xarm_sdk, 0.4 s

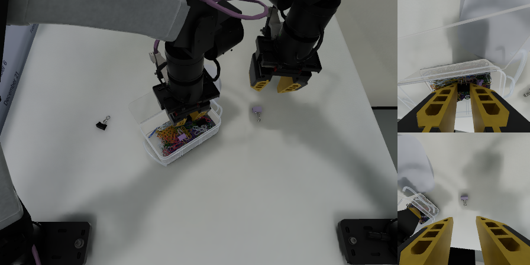R 271 -110 89, -3 13 -99, -1 -99 -13, 37. L 234 50 37, -2 2 -100, 43 -90 -3, 19. Camera -60 30 513, 48 -1 -88, -1 -100 0
right.set_servo_cartesian([271.3, -110.4, 88.6, -172.4, 1.5, -0.2])
right.set_gripper_position(331)
left.set_servo_cartesian([234.2, 50.3, 36.7, -178.5, 0.4, 25.5])
left.set_gripper_position(171)

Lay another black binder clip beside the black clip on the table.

right.set_servo_cartesian([271.2, -110.5, 88.7, -172.5, 1.5, -0.1])
right.set_gripper_position(339)
left.set_servo_cartesian([236.6, 46.2, 64.3, -183.7, -0.8, 25.5])
left.set_gripper_position(127)
